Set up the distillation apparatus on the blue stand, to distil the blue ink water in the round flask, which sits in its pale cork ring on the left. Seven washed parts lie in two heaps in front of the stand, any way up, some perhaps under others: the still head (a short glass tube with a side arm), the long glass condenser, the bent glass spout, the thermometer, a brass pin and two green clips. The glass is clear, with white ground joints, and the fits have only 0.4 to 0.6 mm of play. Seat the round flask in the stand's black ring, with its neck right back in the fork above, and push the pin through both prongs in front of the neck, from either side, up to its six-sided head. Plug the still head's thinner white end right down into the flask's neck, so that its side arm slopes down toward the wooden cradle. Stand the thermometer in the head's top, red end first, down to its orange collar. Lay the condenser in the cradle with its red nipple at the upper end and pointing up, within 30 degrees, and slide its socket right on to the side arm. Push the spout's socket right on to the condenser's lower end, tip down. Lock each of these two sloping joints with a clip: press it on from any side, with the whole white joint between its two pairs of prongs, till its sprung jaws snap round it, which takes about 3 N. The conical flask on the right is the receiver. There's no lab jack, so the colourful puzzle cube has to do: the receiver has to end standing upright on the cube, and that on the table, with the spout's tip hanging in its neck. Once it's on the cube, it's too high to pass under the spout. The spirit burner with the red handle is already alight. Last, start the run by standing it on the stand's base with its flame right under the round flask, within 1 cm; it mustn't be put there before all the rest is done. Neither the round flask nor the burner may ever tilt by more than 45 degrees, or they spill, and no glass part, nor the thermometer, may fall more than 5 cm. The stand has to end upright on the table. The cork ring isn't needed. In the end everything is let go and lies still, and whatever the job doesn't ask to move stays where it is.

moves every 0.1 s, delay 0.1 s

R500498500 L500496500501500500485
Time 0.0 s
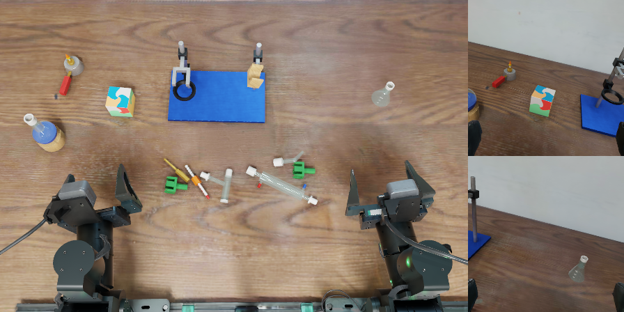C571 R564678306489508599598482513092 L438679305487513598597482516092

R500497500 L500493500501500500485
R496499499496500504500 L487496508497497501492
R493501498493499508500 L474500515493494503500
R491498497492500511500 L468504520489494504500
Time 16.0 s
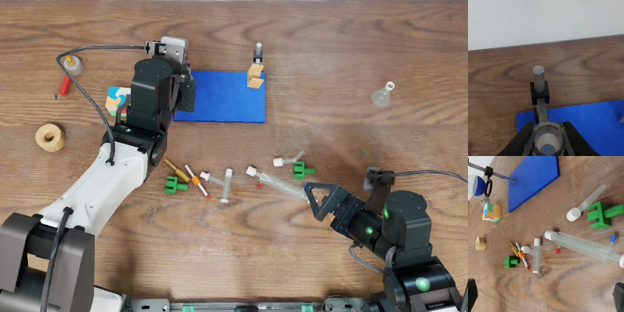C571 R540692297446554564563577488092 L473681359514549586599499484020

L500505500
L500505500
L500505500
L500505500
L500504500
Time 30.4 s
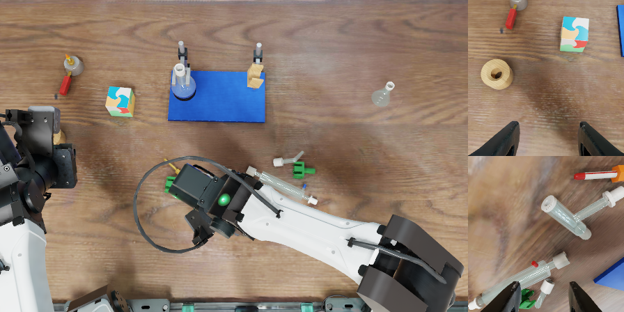C571 R501706300511593536439478576034 L423679315497577564600502502041

R491503501500475482500
R491503501500475482500
R491503501500475482500
R492504501499475481500
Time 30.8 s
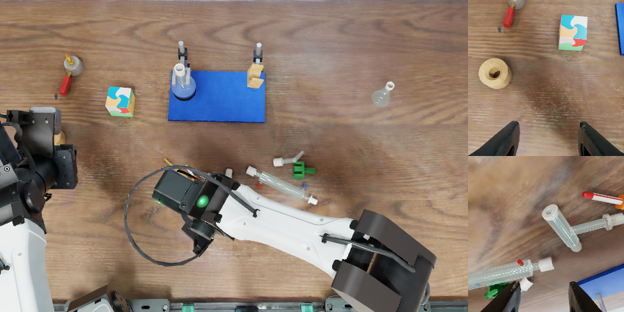C571 R498707300516591538423487562034 L423680315498577563600501501041

R492504501499475481500
R492504501499475481500
R492504500499475481500
R492504501499475481500
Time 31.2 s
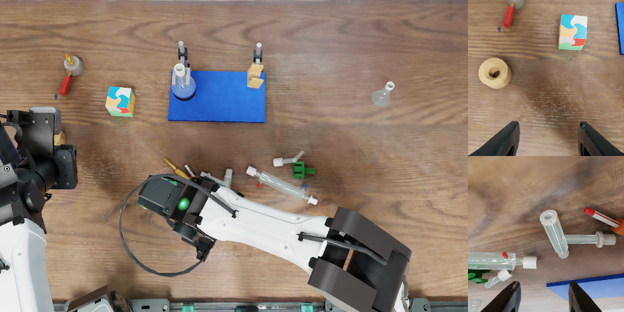C571 R494708301521588541410502543034 L423680315498577563600501501041

R492505501499476481500
R494508502500480484500
R495511503500483487500
R498509503500488491500
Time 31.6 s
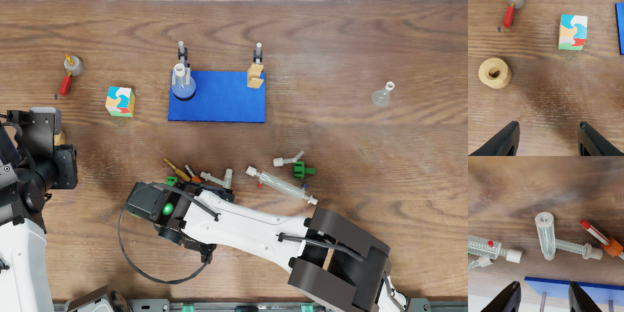C571 R492709301525585545404516524034 L423680315498577563600501501041

R500508503500492494500
R502508503500496496500
R505510503499497496500
R507512503498498496500
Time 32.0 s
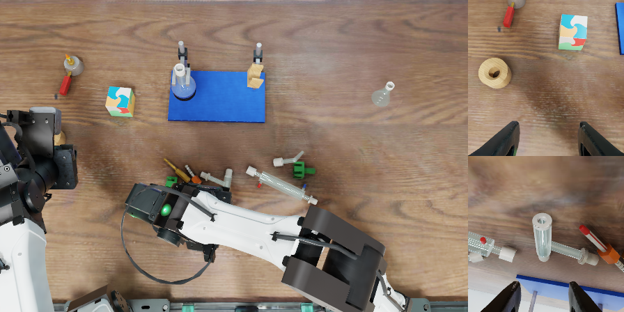C571 R491711302525584547403518518034 L423680315498577563600501501041

R509514502498499495500
R511516502497500495500
R511515501497500495500
R510512500497499496500
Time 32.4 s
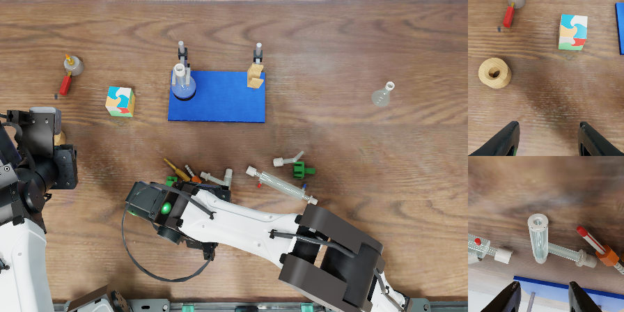C571 R491712303525585547403519518034 L423680315498577563600501501041

R509511498498499496500
R510511497497499495500
R510510497497499495500
R509510497497499496500
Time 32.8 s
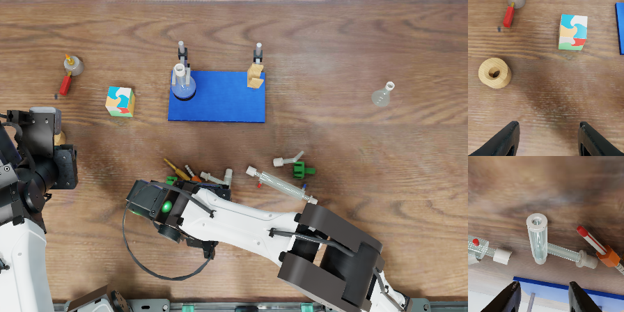C571 R491712304525585547403518518034 L423680315498577563600501501041

R508509498498499496500
R506507498498499497500
R502503499
hold
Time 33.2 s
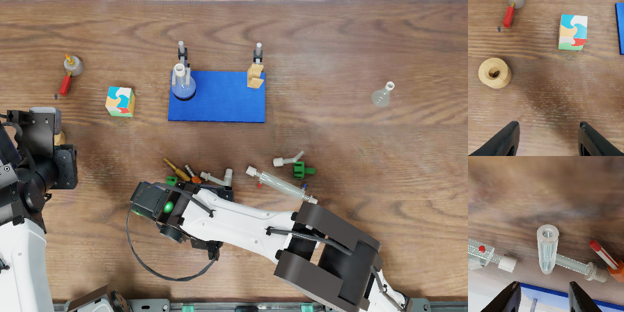C571 R493714303528584546404522517034 L423680315498577563600501501041

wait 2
R500503501
R500505502
R501507503
R502508503500500501500
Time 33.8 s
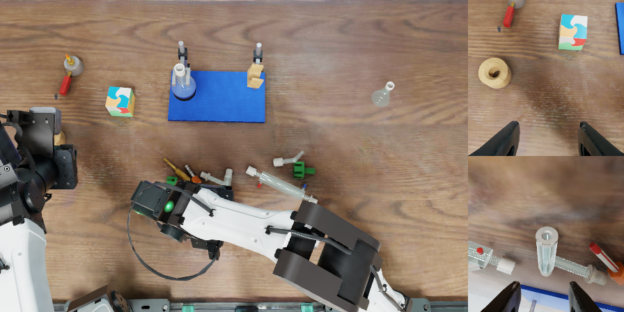C571 R493715303527585546404522517034 L423680315498577563600501501041

R502508502
R502507502
R502507502
R502508502
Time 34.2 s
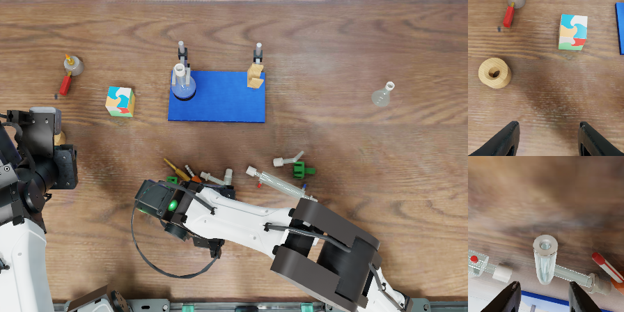C571 R493718304526585546404521517034 L423680315498577563600501501041

R502508501
R502508501
R502508502
R503507502
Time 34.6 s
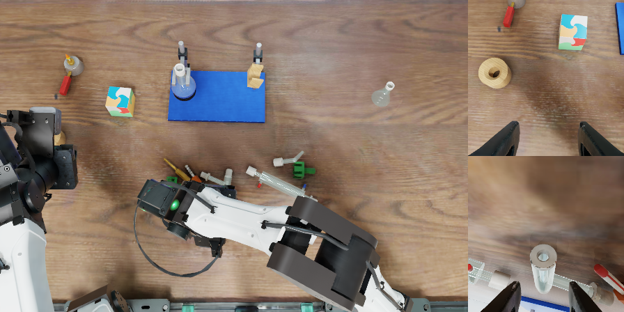C571 R494720305526585546404521517034 L423680315498577563600501501041

R503507502
R503508501
R502508501
R502505500
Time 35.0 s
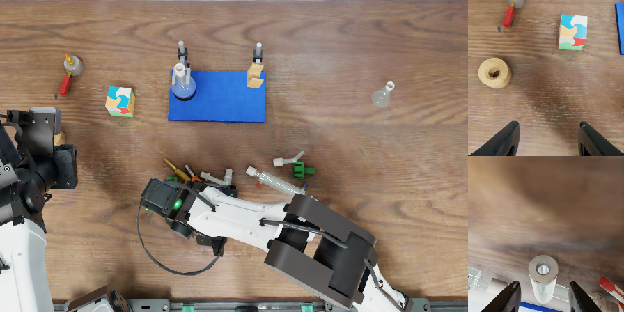C571 R495723306526585546404521517034 L423680315498577563600501501041

R501502500
hold
hold
hold
R500500500501501500467
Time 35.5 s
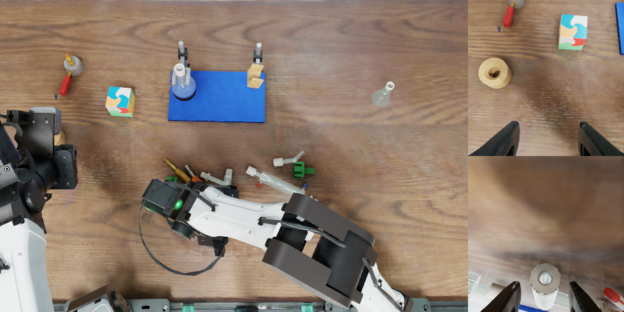C571 R495724306527585546404522516034 L423680315498577563600501501041

R500500500501501500467
R500500500501501500484
R500500500501501500484
R500500500500501500484
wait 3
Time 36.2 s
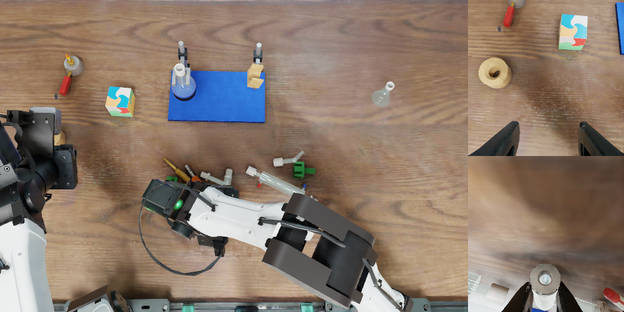C571 R495724306527585546404521517017 L423680315498577563600501501041

hold
R493491503502500503490 L502499501
R488483506503500505490 L504498503501502500500
R488479506503500505490 L513498515505508499500
R489476506503499505490 L522498527508513498500
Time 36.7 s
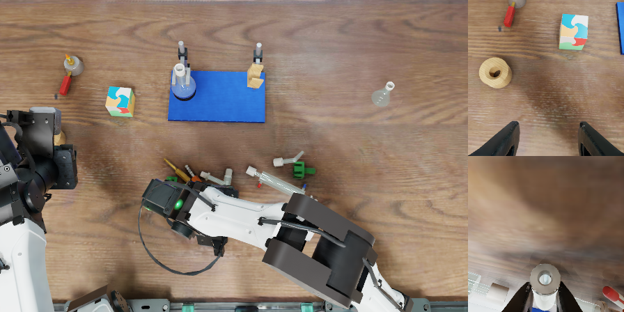C571 R495723306526585546404520517017 L423680316498577564600502501041

R492478504502499504490 L525499527508514497500
R493472503502499503490 L530501527508517495500
R493465504502499504490 L532500530510519495500
R491465505503499506490 L529500524508517495500
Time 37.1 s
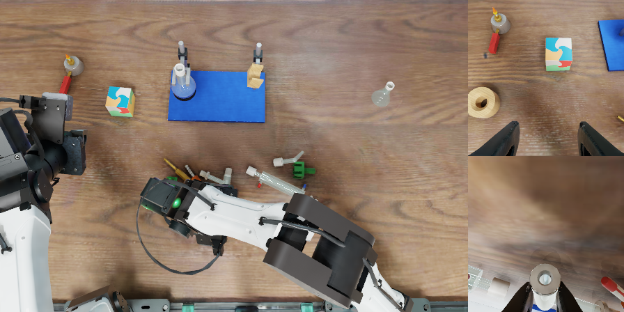C571 R495722306528585545404523517017 L428679327508570571599501488041

R490461506504501508490 L530497524508518495500
R490456507505502509490 L530491530511519496500
R490457508505503509490 L529489529511518496500
R489457511506506513490 L531486531512520496500
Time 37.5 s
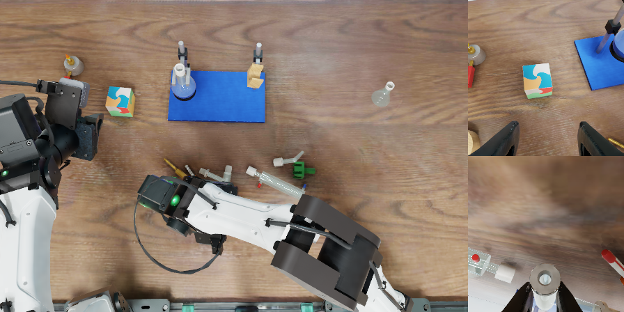C571 R494717306527585545404521518017 L434681334519565574597499476041

R490457513508510515490 L532481536515521496500
R492461512507509514490 L529480532514519497500
R490461513508512517490 L531482531513520496500
R489460515509514519490 L533482534514521496500
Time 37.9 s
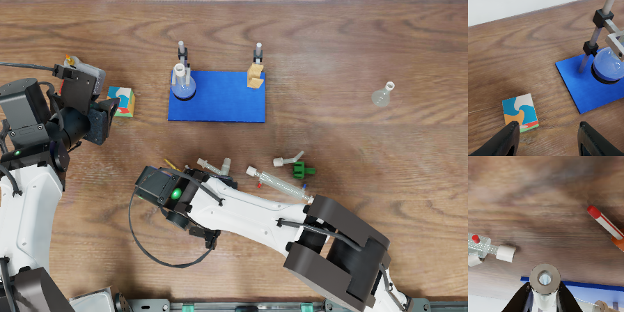C571 R493711308524585547404513527017 L441681343533557575592499461041

R489462514508512517490 L530482529512518497500
R488460515509514520490 L530492525510519496500
R487458517510515522490 L529497527510520495500
R488455518510518524490 L523497521508517496500
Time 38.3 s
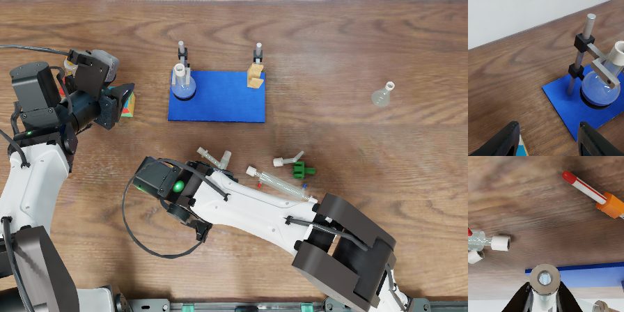C571 R492707312521585549409499541017 L448682353547548574584500446041

R487453519511519526490 L518493510506512497500
R487452519511519526490 L513483505507508498500
R488452518510519526490 L511480506507506499500
R488452518510520527490 L510482506507506499500
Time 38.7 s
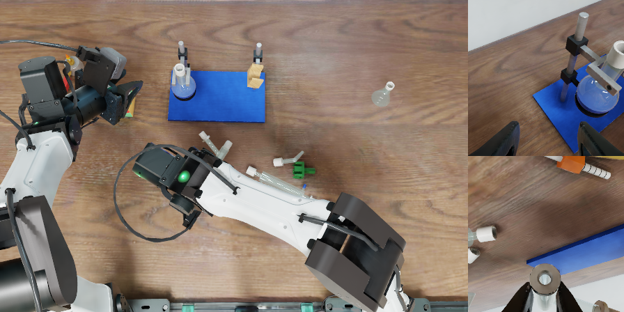C571 R490701316516584552419482555017 L450685354553547571581497441041

R488452518510520527490 L509482506506505499500
R488451518510520527490 L507486504505504500500
R488451518510519528490 L504493502503503500500
R489450518510519528490 L502497501
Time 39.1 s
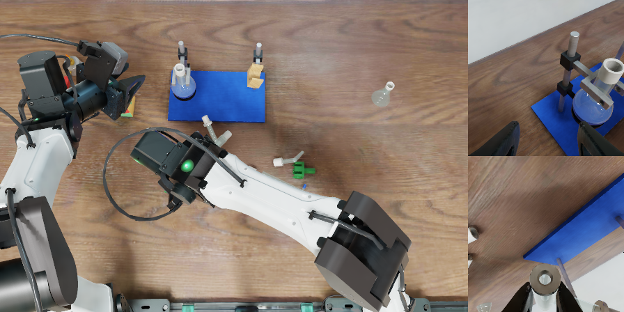C571 R488696321511583555436464568017 L452681356556544570578500438041

R490449517509519528490 L500498501
R490448517509519528490
R490448517509519529490
R490447516509519529490
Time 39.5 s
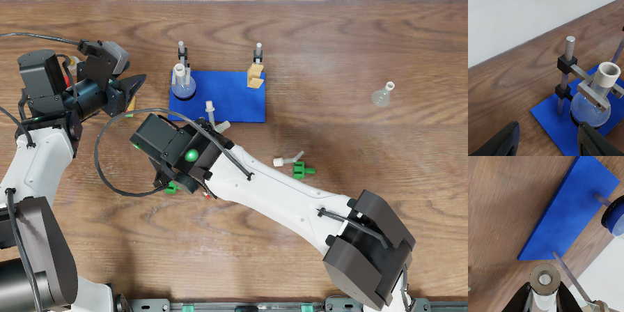C571 R486690326506581558458449575017 L453680356557543570578501437041

R491447516509519529490
R490453516509518528490
R490460517508518527490
R492461517507518527490
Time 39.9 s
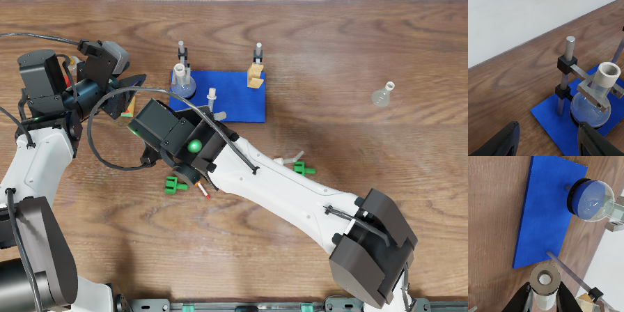C571 R484684330501578562484439577017 L453680356557543570578501437041

R492461517507518527490
R492463517507518527490
R491464516507518527490
R491465517507517527490
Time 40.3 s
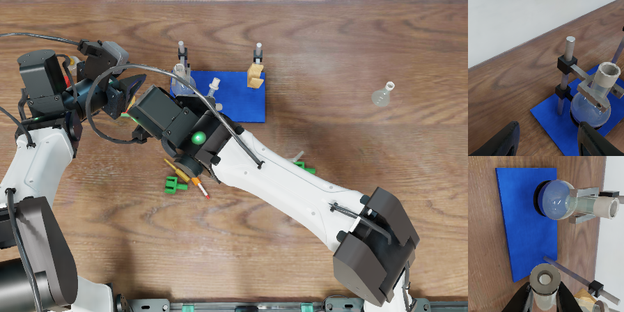C571 R482679335496575566512434574017 L453680356557543570578501437041

R492467517506517527490
R493469517506517527490
R493470517505517527490
R492470517505517527490
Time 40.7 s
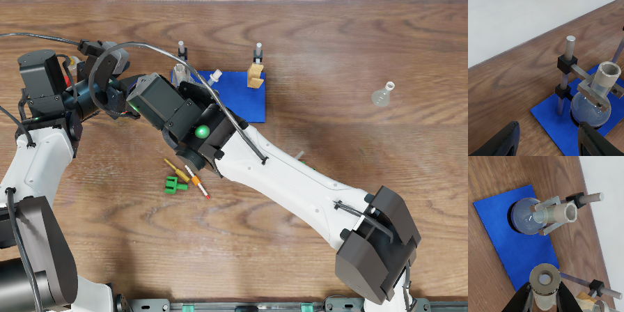C571 R480675340492570571539437567017 L453680356557543570578501437041

R492471518505517527490
R492472517505516528490
R493473517505516527490
R494472517504515527490
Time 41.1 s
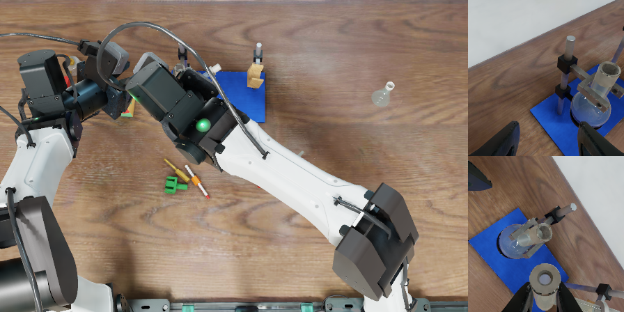C571 R477670345487564576566448555017 L453680356557543570578501437041

R494472517504515527490
R494471517504515528490
R493471517504515528490
R493471517504514528490
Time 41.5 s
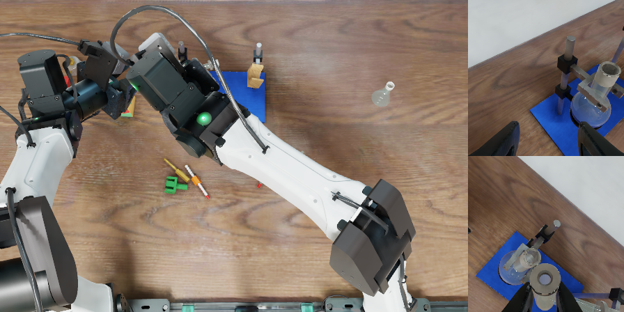C571 R476667349485560579582463544017 L453680356557543570578501437041

R493471517504514528490
R494471517504514528490
R495471516504513528490
R497479512503511522490
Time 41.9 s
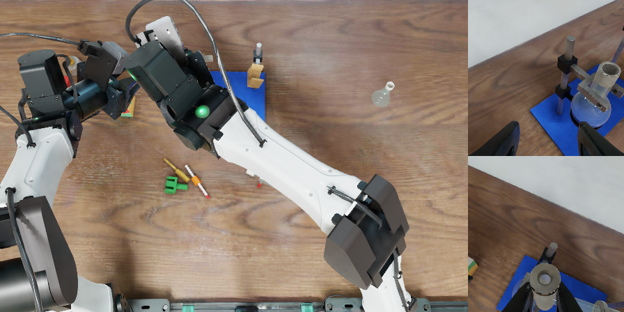C571 R473664354482554582594483531017 L453680356557543570578501437041

R500487508502508516490
R500491506502506511490
R501494505502505508490
R503495504501503505490
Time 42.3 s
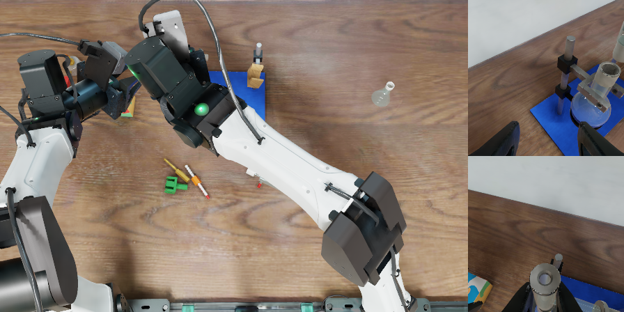C571 R472663356481551584597497524017 L453680356557543570578501437041

R504498503501503504490
R504501503501502503490
R504504502
R504502501
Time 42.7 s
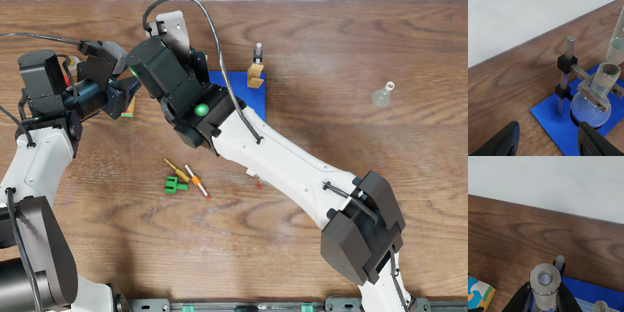C571 R472665356481550584598500522017 L453680356557543570578501437041

R503498501
R503495501
R503494501
R503494501
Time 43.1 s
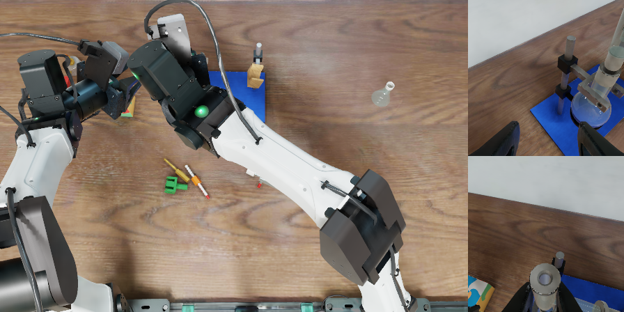C571 R472666356481551584598500522017 L453680356557543570578501437041

R503494501
R503493501
R502494501
R502494500
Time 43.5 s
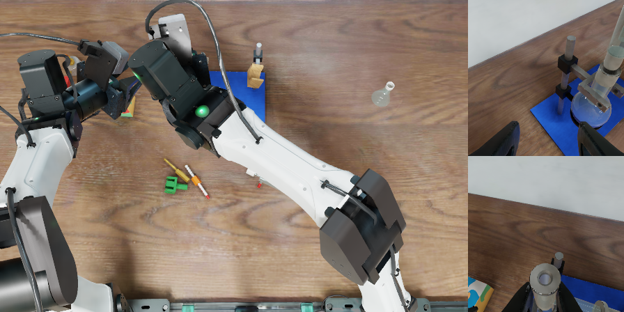C571 R472666357481551584598501521017 L453680356557543570578501437041

R501494499
R501494499
R501493499
R501493499
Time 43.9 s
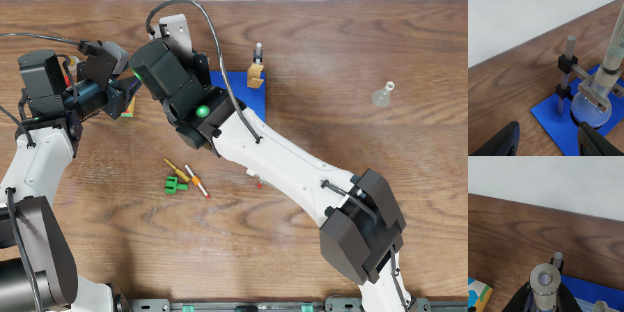C571 R473667357481551584598501521017 L453680356557543570578501437041

R501493499
R501494499
R501494499
R501494499
R501494500
R500496500
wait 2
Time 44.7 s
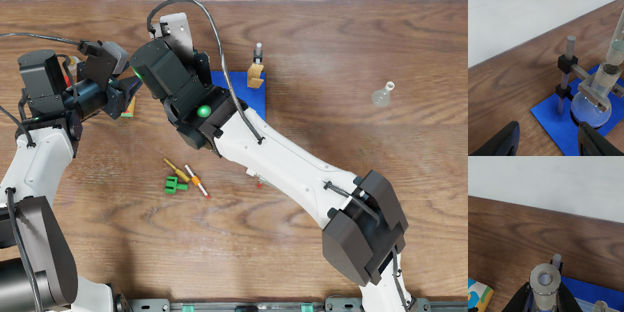C571 R473665357481550585598501521017 L453680356557543570578501437041

hold
R500502500
R500505499
R501505499
R501505499
R500502499
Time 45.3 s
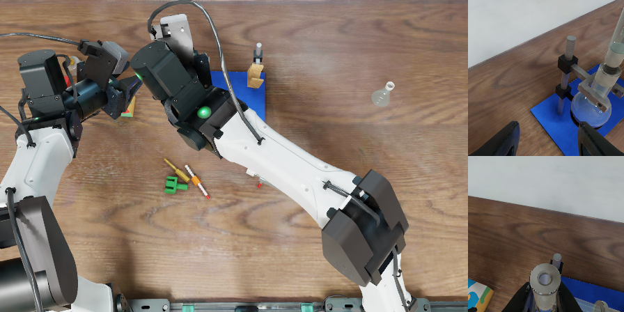C571 R473666357481550585598501521017 L453680356557543570578501437041

hold
hold
R500503499
R500505499
R501507499
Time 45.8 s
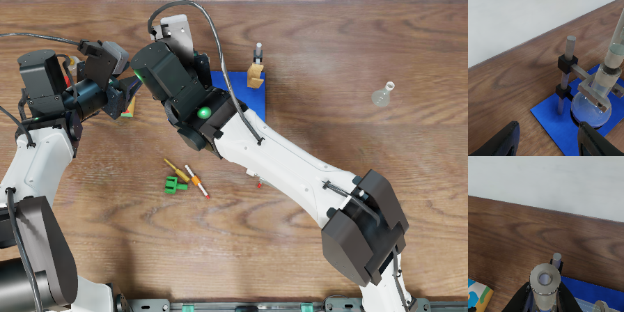C571 R473666357481550585598501521017 L453680356557543570578501437041

R500508498
R500507499
R500506499
R500506499
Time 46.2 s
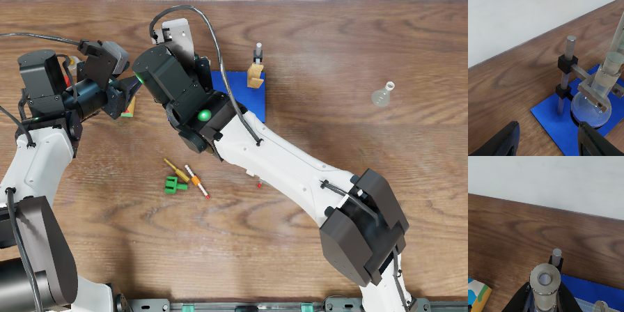C571 R473669357481550585598501521017 L453680356557543570578501437041

R500508499
R500508499
R500508499
R500508499
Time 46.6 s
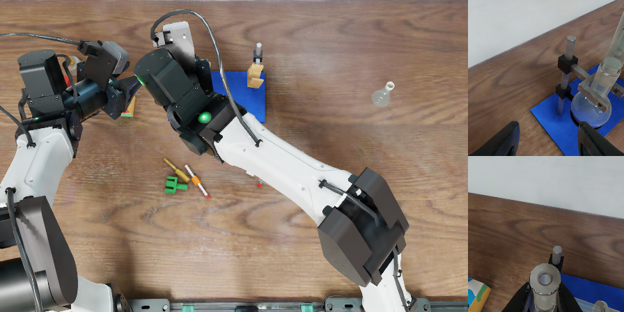C571 R473670357481549585598501521017 L453680356557543570578501437041

R500509499
R500507499
R500505499
R499504499
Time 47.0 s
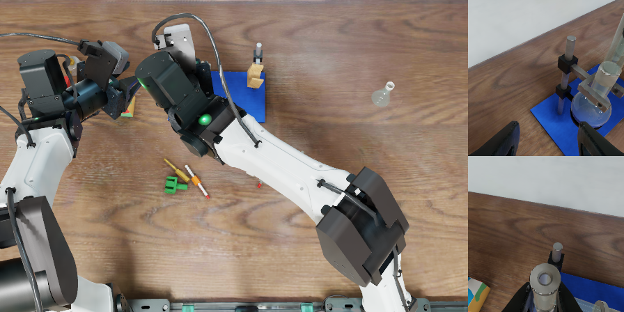C571 R473672357481549585598502521017 L453680356557543570578501437041

R499504499
R499504499
R499504499
R499504499
R499504500
R500504500
R500504500
R499503499
R499503499
R500503500
R500503500
R500503500
R500503500
R500503500
R500503500
R500503500
R500503500
R500502500
R500503500
R499502500
R499502499
R500502500
R500502500500500500522
R500502500500500500522
R499502500500500500517
R499498501
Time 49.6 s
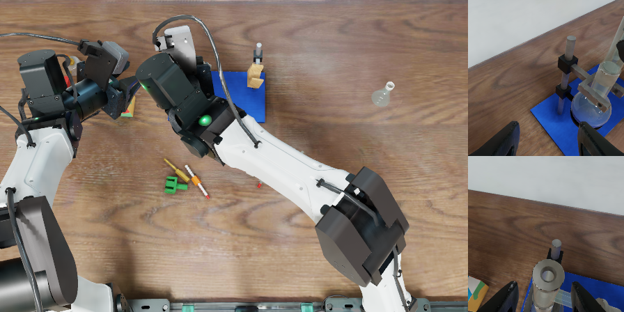C571 R474673356481550585598501521037 L453680356557543570578501437041

R499498501
R499498501
R499498501
R499498501
R499498501
R499498501
R499498501
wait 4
R497493496500499500500 L499496499500499501487
R494487492501498501500 L498493499501498502487
R496484487 L500497495495493501493
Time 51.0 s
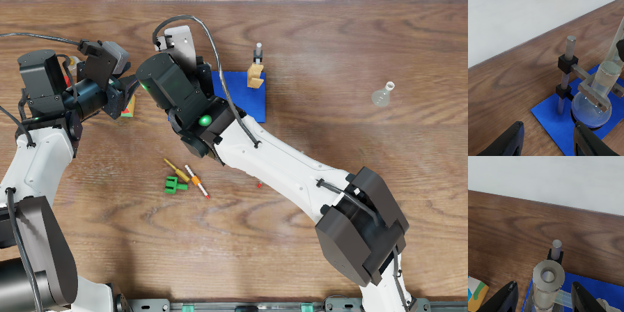C571 R473673356481550585598501521037 L452680356556543570578501437032

R497482482 L502501491489489500500
R500479478 L504503488485485499500
R505475475 L504504487483484499500
R515475473 L502507486481482498500
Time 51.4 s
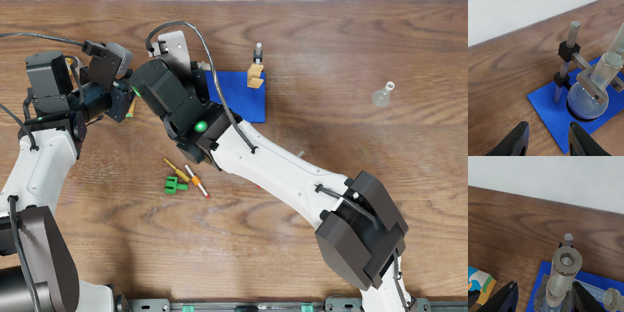C571 R471671353480550584597501523037 L453683353550552569583493445029

R521478472500501501500 L501507487481481498500
R533485476498502501500 L501503489484482499500
R541491481497503501500 L500499492486483499500
R538494485496503501500 L499495495490485500500
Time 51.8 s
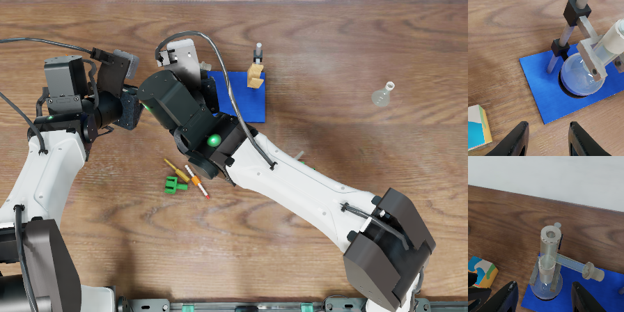C571 R477667345480550584597502523037 L455689348541568561590481461029

R541498487496503501500 L499496495491486500500
R544501486495502501500 L500498494491487500500
R547503484495502501500 L501499493490487499500
R546501484495502501500 L502500493489487499500
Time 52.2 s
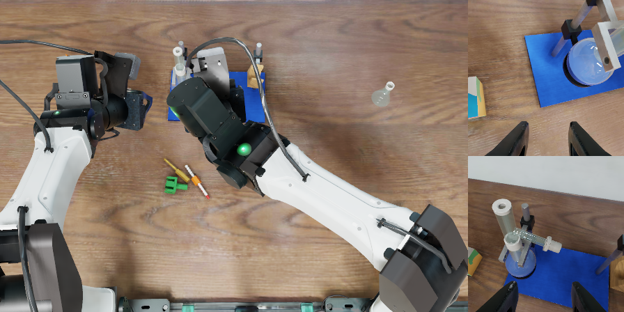C571 R489668341483554583598502519037 L455691345533576556594477476029

R546502483495501501500 L502502493488487499500
R545504483495501501500 L502504494488487499500
R545506483495501500500 L501508493487487500500
R545506482495501500500 L501512492486487500500
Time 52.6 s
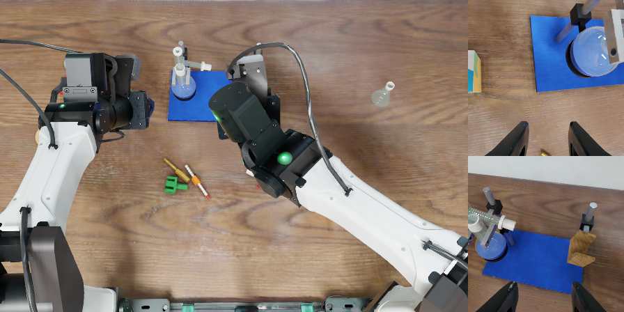C571 R505668337485557581599504515037 L456693342528584548596473491029

R545507482494501499500 L501513492486487500500
R544507482494500499500 L502511493486486500500
R543507482495499499500 L502509492486486500500
R543509481495499499500 L502508492487487500500
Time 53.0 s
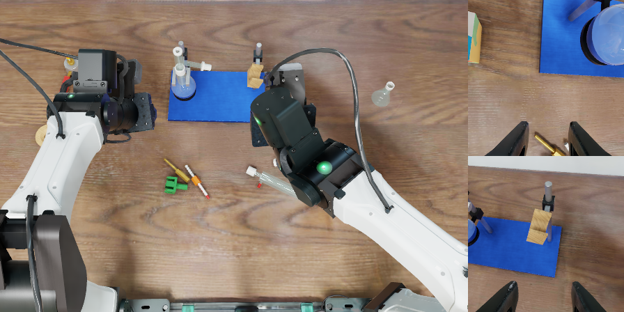C571 R518670334488561579599505511037 L457696340523590538596473505029

R542509480495499498500 L502508492487487500500
R542510480494499498500 L502509492487487500500
R541510481494498498500 L503509492487487500500
R541510481494498498500 L502508492487487500500
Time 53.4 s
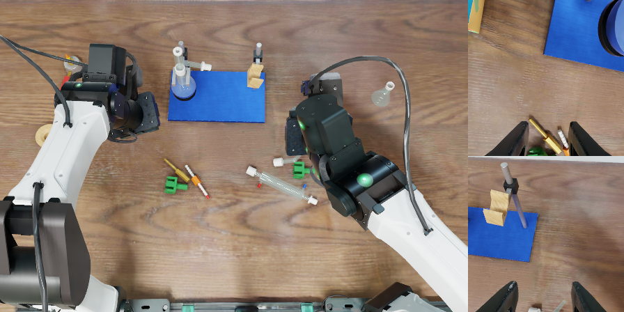C571 R535671329492564576600505507037 L458699336521595525594474521029

R539511480494498498500 L503508491487487500500
R538512480494497499500 L503508491487487500500
R538512480495497499500 L505509490487487500500
R537512480494497499500 L506509491486488499500
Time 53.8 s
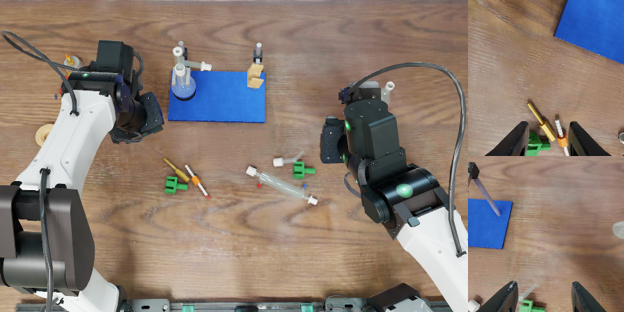C571 R548673325494567574600505503037 L459701334519597515591476534029

R535512480494496499500 L507508490486488498500
R535512481494496499500 L506508491486488499500
R534512480494495499500 L506508490486488499500
R533512480494495499500 L507508490486488499500
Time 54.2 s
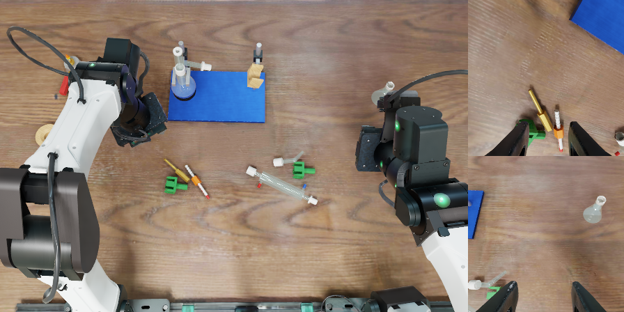C571 R563674321499571571600504498037 L459704331519598503586482547029

R532513482494495499500 L507508489487488499500
R531514483494495498500 L507508490487488498500
R530515484494495498500 L508507490487489498500
R520514487495494499500 L507506492489491498500
